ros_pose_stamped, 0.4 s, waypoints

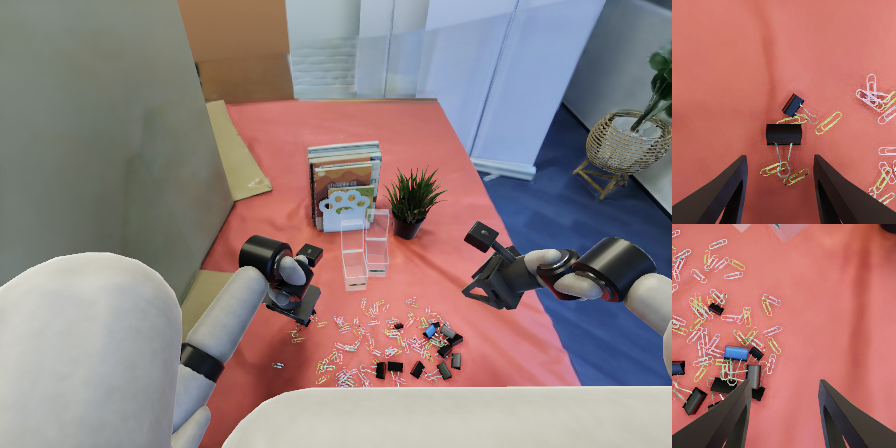R 429 -206 142, 35 42 -84, 76 -65 0, 42. L 425 137 60, 21 -11 -97, -42 -91 1, 42. Base. Camera 65 61 684, 70 0 -71, 0 -100 0
right_pose: {position: {x: 0.4287, y: -0.2063, z: 0.1415}, orientation: {x: -0.870, y: -0.402, z: -0.259, w: 0.121}}
right_gripper: {position: 0.0419}
left_pose: {position: {x: 0.4253, y: 0.1372, z: 0.0600}, orientation: {x: 0.970, y: -0.211, z: 0.116, w: 0.030}}
left_gripper: {position: 0.0420}
base: {forward: 0.0000, left: 0.0000, turn_left: 0.000}

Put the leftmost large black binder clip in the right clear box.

right_pose: {position: {x: 0.4287, y: -0.2062, z: 0.1414}, orientation: {x: -0.870, y: -0.402, z: -0.259, w: 0.122}}
right_gripper: {position: 0.0429}
left_pose: {position: {x: 0.4281, y: 0.1353, z: 0.0520}, orientation: {x: 0.970, y: -0.210, z: 0.118, w: 0.028}}
left_gripper: {position: 0.0425}
base: {forward: -0.0002, left: -0.0001, turn_left: 0.000}
